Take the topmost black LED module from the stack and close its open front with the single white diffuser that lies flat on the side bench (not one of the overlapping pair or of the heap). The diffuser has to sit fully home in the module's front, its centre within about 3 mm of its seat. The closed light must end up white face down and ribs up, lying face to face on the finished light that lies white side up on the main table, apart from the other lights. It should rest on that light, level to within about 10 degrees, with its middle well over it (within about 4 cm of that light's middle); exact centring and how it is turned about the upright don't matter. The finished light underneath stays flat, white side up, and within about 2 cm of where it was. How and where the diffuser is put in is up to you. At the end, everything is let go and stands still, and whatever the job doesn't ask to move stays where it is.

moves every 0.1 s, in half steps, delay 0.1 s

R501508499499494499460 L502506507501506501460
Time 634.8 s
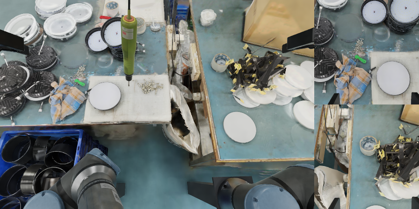C565 R589572325500588548600499502088 L409572323501588547600498501088

R504516496496490496460 L504510514503510505460
R511538491491474489460 L509524532508526512460
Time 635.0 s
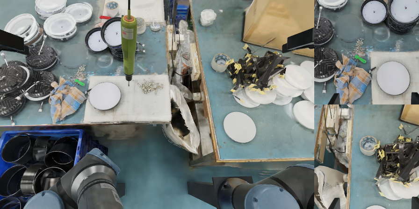C565 R589573325500588548600499503087 L409572323501588548600499500088

R515560486486462482490 L515538549511538518490
R523594480477440474461 L521558573514558526460
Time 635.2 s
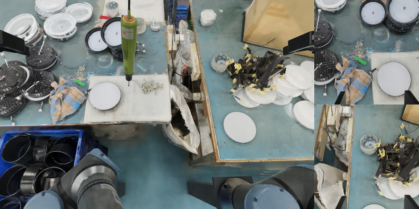C565 R590575324500589546600496508059 L409574325501587549600502495059

R530620473473424467475 L528572592517572534475
R534638468467412462487 L533584607521584540487
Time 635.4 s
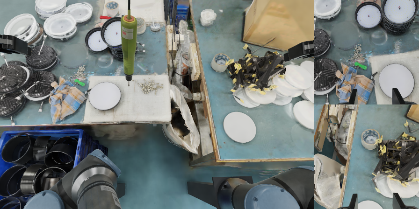C565 R592581323499591541597491521047 L410577330502586551598508483047

R536648465465406461487 L536592616524592543487
R538652464464402459500 L540596620525596547500
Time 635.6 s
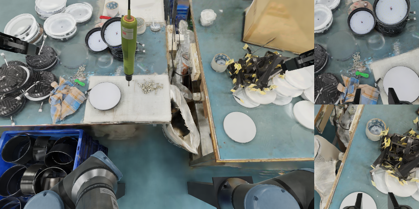C565 R594589321500594535591485539034 L412582336505584555592517466034

R539654463462402458500 L541598622525598547500
R542654462462400458500 L542600624527598548500
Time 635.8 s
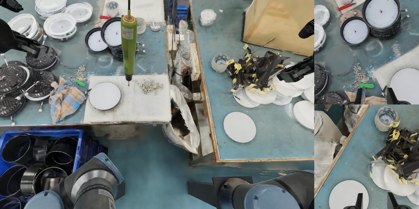C565 R596598319502596528579482558034 L414588344508581558581528449034

R542654462462400458500 L542600624527600548500
R543652464462400458500 L543602625527602548500
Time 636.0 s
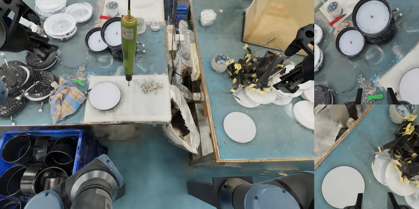C565 R598607317505598521564480575034 L417594351512579560566539436034

R543652464464400457500 L544606628528604549500
R543654464464398457500 L544606628528604549500
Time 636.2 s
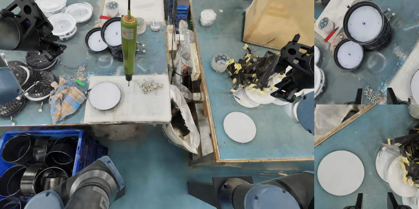C565 R601616315510598515545482587034 L419599359517577561547548426034

R543656464462398455500 L544606628528604549500
R538642467465406461500 L543604625527602548500
